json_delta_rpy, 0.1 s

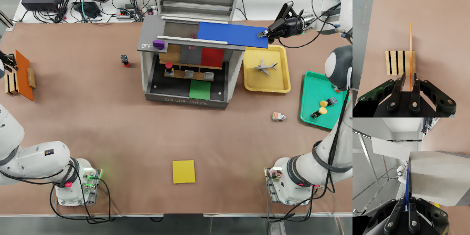R 534 -342 362, -32 95 -2, 1 -2 -100, 6. L 530 914 143, 1 1 -100, 33 -94 0, 26. Camera -88 16 1042, 35 1 -94, 0 -100 -1

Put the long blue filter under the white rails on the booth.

{"right": {"position": {"x": 0.8, "y": 2.6, "z": -0.2}, "grip": 0.00}}
